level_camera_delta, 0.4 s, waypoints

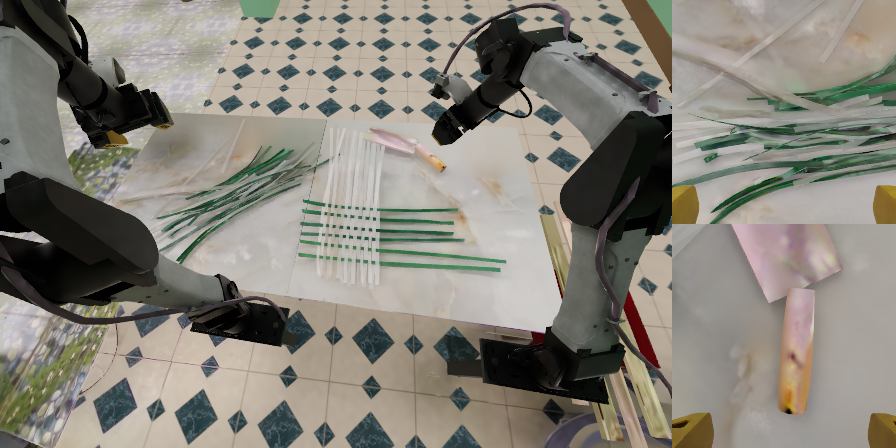R 238 481 511, -28 91 31, 75 1 66, 62. L -395 334 398, -19 90 40, 90 0 43, 70. Camera 619, -6 88 48, 100 7 0

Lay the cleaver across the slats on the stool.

R477587538501506526492 L500500500500500500499
